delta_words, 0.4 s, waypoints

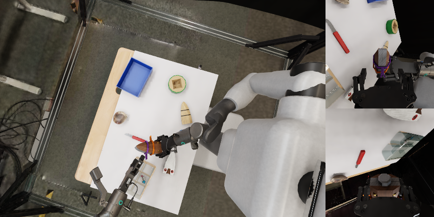R -31 772 -141, -66 65 -37, 11 -41 -91, 59. L -110 701 -178, 38 59 71, 49 -78 39, 72. Camera 927, -1 100 6, 100 1 0

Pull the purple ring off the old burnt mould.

R left 3 up 1 near 6 tipaway 2 ccw 2 tipleft 1 close 41 L right 1 down 1 tipaway 0
